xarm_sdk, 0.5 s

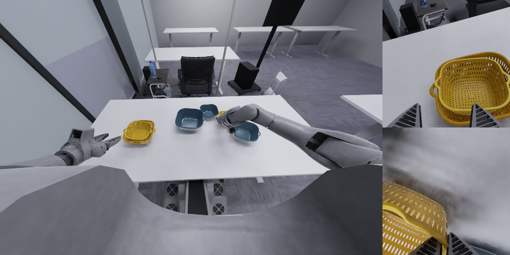R 470 -201 50, 65 -4 -76, -26 93 -27, 6. L 218 454 193, 80 5 -60, -10 -97 -22, 59. Base. Head 0 50. Camera -113 25 672, 64 0 -77, 0 -100 -1
right.set_servo_cartesian([470.4, -201.4, 50.1, -160.7, 36.2, -152.6])
right.set_gripper_position(42)
left.set_servo_cartesian([218.2, 453.7, 193.2, -160.3, -50.3, -21.3])
left.set_gripper_position(417)
base.move(0.0, 0.0, 0.0)
head.move(0.0, 50.5)

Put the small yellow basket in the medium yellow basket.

right.set_servo_cartesian([468.4, -200.5, 56.6, -160.7, 36.3, -152.5])
right.set_gripper_position(0)
left.set_servo_cartesian([152.2, 542.9, 234.3, -174.6, -60.0, 7.2])
left.set_gripper_position(425)
